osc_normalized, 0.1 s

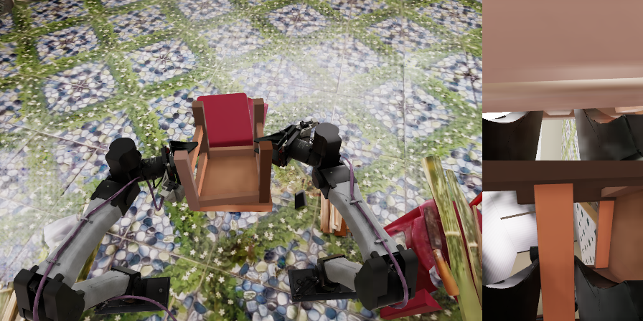R 316 -110 608, 59 79 -14, -19 -3 -98, 34. L 305 74 610, 24 -97 -9, -18 4 -98, 35. Camera -153 -43 1234, 56 -2 -83, -5 -100 -2

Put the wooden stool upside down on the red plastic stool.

[0.000, 0.001, -0.006, 0.000, 0.008, 0.005, 1.00, 0.002, 0.000, -0.004, 0.002, 0.008, 0.002, 1.00]
